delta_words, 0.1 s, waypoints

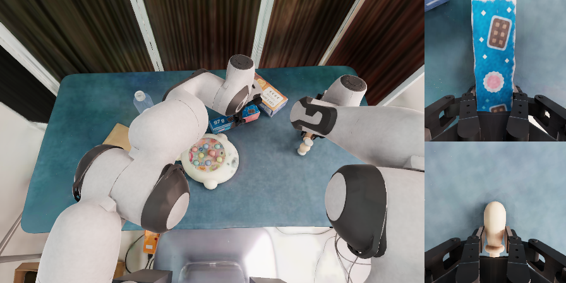R 373 835 401, -1 100 0, 91 1 -42, 27. L 77 834 479, 0 100 0, 37 0 -93, 39. Camera 869, -2 91 41, 100 2 0

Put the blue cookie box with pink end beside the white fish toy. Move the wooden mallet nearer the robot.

R up 4 away 1 tipaway 0 close 27 L left 2 up 9 near 2 tipnear 1 close 1
